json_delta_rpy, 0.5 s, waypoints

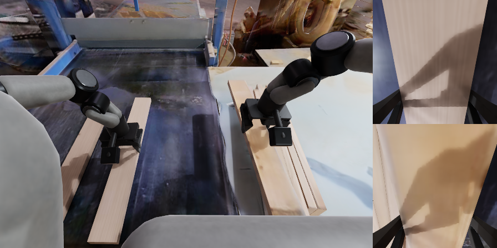R 426 -139 116, 11 6 -99, -4 100 6, 67. L 423 248 18, -1 -7 -100, 0 100 -7, 67. Base. Camera 64 60 505, 70 0 -71, 0 -100 0

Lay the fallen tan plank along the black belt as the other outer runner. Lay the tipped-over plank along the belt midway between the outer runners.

{"right": {"position": {"x": 0.8, "y": 52.0, "z": -0.9}, "rotation": {"roll": -0.3, "pitch": -0.3, "yaw": -0.6}, "grip": 0.28}, "left": {"position": {"x": -1.8, "y": 5.6, "z": -15.3}, "rotation": {"roll": 0.3, "pitch": 0.2, "yaw": 0.4}, "grip": 0.91}}
